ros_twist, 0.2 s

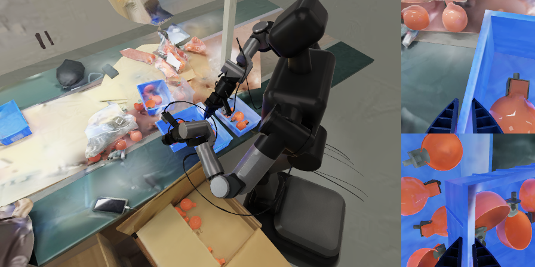R 358 -10 176, 29 44 -85, 47 70 53, 9. L 488 194 174, 66 -11 -74, -31 -94 -13, 13. Camera 49 744 1148, 24 -54 -81, -91 -41 0

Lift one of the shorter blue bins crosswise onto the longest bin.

right_twist: {linear: {x: -0.028, y: -0.048, z: -0.002}, angular: {x: 0.00, y: 0.00, z: 0.00}}
right_gripper: {position: 0.000}
left_twist: {linear: {x: -0.030, y: -0.046, z: -0.002}, angular: {x: 0.00, y: 0.00, z: 0.00}}
left_gripper: {position: 0.000}
